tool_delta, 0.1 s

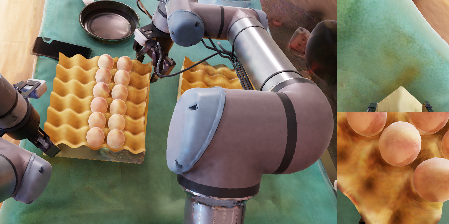R 76 799 749, -17 98 -7, -66 -6 75, 64. L -149 801 482, 31 93 18, -71 10 69, 54. Camera 909, 14 79 60, 98 -17 0

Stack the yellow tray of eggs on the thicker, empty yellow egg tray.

R478482454500500501461 L457477477499499502471
